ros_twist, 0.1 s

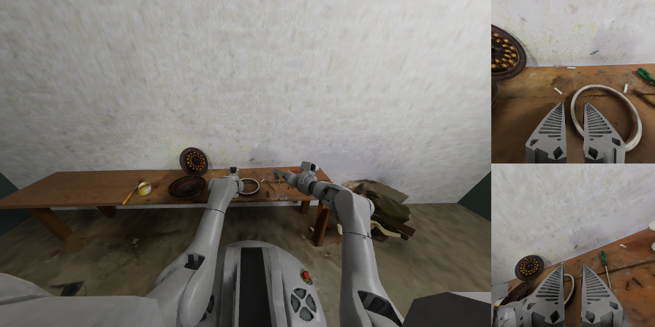R 521 -162 159, 88 39 -28, 20 -83 -53, 45. L 563 86 35, 79 0 -62, 0 -100 0, 46. Base. Camera -125 22 594, 86 0 -50, 0 -100 -1

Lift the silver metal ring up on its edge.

right_twist: {linear: {x: 0.000, y: 0.000, z: 0.000}, angular: {x: 0.00, y: 0.00, z: 0.00}}
right_gripper: {position: 0.045}
left_twist: {linear: {x: 0.016, y: -0.053, z: -0.053}, angular: {x: -0.13, y: 0.03, z: -0.03}}
left_gripper: {position: 0.046}
cmd_vel: {linear: {x: 0.000, y: 0.000}, angular: {z: 0.00}}
